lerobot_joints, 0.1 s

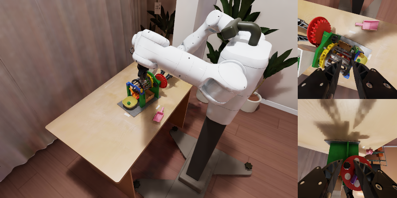R joints 8 -47 -66 -78 -94 36 -39, 438 -130 106, 15 85 -50, -99 17 0, 31. L joints -25 -68 35 -86 -14 -20 -59, 467 55 209, 7 -8 -99, -28 96 -10, 28. Camera -54 745 856, 41 -59 -69, -82 -57 0
{"right_j1.pos": 8.0, "right_j2.pos": -47.4, "right_j3.pos": -65.5, "right_j4.pos": -77.6, "right_j5.pos": -94.2, "right_j6.pos": 35.8, "right_j7.pos": -39.2, "right_grip.pos": 35, "left_j1.pos": -24.6, "left_j2.pos": -67.8, "left_j3.pos": 35.4, "left_j4.pos": -86.5, "left_j5.pos": -14.5, "left_j6.pos": -19.7, "left_j7.pos": -59.4, "left_grip.pos": 32}

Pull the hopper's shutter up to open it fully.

{"right_j1.pos": 9.7, "right_j2.pos": -45.5, "right_j3.pos": -66.3, "right_j4.pos": -78.0, "right_j5.pos": -94.4, "right_j6.pos": 35.8, "right_j7.pos": -41.0, "right_grip.pos": 35, "left_j1.pos": -24.6, "left_j2.pos": -67.8, "left_j3.pos": 35.4, "left_j4.pos": -86.5, "left_j5.pos": -14.5, "left_j6.pos": -19.7, "left_j7.pos": -59.4, "left_grip.pos": 33}
